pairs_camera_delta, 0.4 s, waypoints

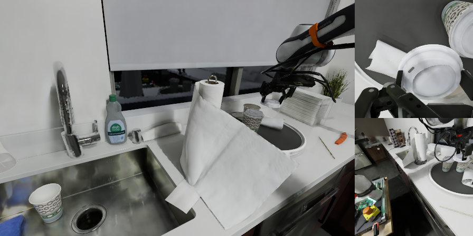R 465 -79 852, -5 77 64, -99 -12 6, 79. Camera 438, 4 -91 -40

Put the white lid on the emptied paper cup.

position x=-34 y=-24 z=+52 rotation rx=-1.1 ry=+2.1 rz=-1.2 grip=-40
